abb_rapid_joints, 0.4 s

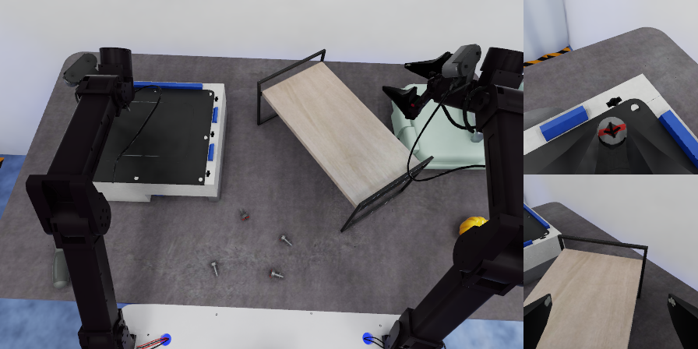R joints -15 109 107 -36 -57 -34, 507 -291 307, 62 70 -35, 74 -67 -3, 88. L joints 1 129 119 -41 -38 -45, 567 412 180, 49 63 -60, 83 -55 11, 19. Camera -6 6 861, 45 -1 -89, 0 -100 1
T_ROB_R: MoveAbsJ [-14.9,108.9,106.8,-36.3,-57.1,-33.8], vmax, fine, tool0;
T_ROB_R: g_MoveTo 87.8;
T_ROB_L: MoveAbsJ [1.1,128.9,119.3,-40.5,-38.2,-45.3], vmax, fine, tool0;
T_ROB_L: g_MoveTo 19.4;

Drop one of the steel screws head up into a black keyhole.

T_ROB_L: MoveAbsJ [3.3,144.3,141.1,-44.4,-45.0,-37.3], vmax, fine, tool0;
T_ROB_L: g_MoveTo 0.0;
